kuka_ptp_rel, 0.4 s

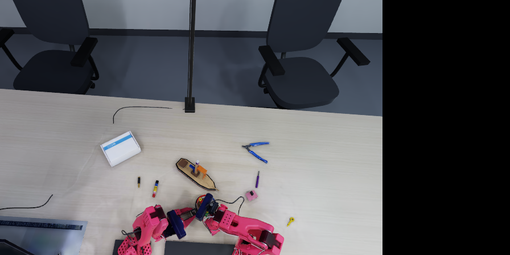R joints -64 -25 49 67 61, 57 -68 35, 0 -3 -100, 53 -85 2, 11. L joints 60 25 80 -80 92, 113 8 18, 47 -77 -43, -85 -52 0, 19. Camera -105 24 878, 57 0 -82, 4 -100 3

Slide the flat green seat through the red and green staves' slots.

R: PTP_REL {A1 2.06, A2 4.69, A3 -3.82, A4 -0.90, A5 2.17}
R: GRIP(0.0)
L: GRIP(0.0)
